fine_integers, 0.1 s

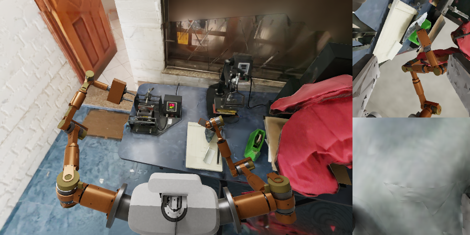R 570 -245 107, 47 -22 -86, -47 -88 -3, 43. L 662 317 303, -10 -91 -40, 45 -40 80, 41. Camera -140 -3 1265, 56 1 -83, 4 -100 1
56962,-24504,10749,28426,-7252,8013,4280,66162,31697,30256,19637,4070,-4024,4149

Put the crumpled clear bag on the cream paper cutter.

53100,-16584,9814,29078,-5267,8117,4008,66154,31681,30258,19638,4078,-4030,4224
